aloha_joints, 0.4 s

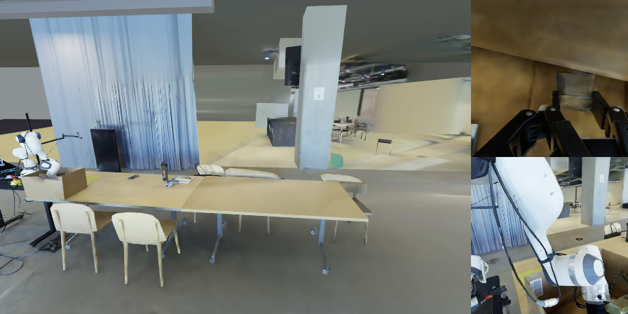R joints -31 37 8 -116 -63 135 -79, 477 -315 81, -21 -54 -82, -92 -19 36, 37. Camera 2949 -2300 1130, -14 95 -27, 99 14 0
[-0.545, 0.646, 0.147, -2.031, -1.094, 2.357, -1.382, 0.42]

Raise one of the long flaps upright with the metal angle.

[-0.539, 0.700, 0.122, -1.990, -1.121, 2.382, -1.347, 0.01]
